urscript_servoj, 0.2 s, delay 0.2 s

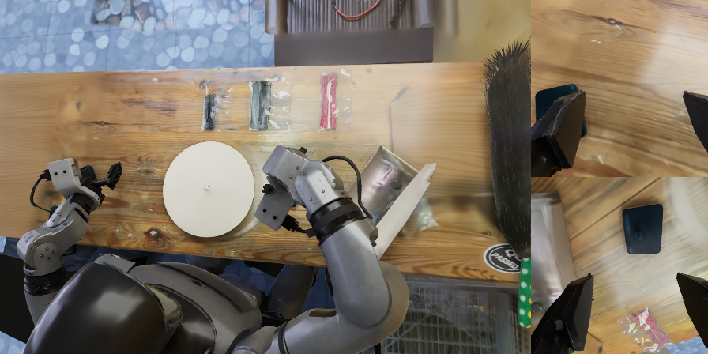R joints -118 -53 104 -1 15 -25 69, 263 -71 86, 0 -1 -100, 18 98 -1, 69. L joints 44 36 71 -46 -100 62 37, 130 357 52, 63 40 -66, 54 -84 1, 79. Camera 221 -146 708, 5 22 -97, 39 -90 -19
servoj([-2.0621, -0.9314, 1.8189, -0.0227, 0.2688, -0.4382, 1.2026]) # right
rq_move(34) # right
servoj([0.7621, 0.6262, 1.2388, -0.7988, -1.7493, 1.0794, 0.6493]) # left
rq_move(3) # left

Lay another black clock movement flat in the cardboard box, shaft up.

servoj([-2.0486, -0.9033, 1.8111, -0.0328, 0.2472, -0.4596, 1.1771]) # right
rq_move(31) # right
servoj([0.8241, 0.5746, 1.3002, -0.7704, -1.7378, 1.0405, 0.6113]) # left
rq_move(1) # left
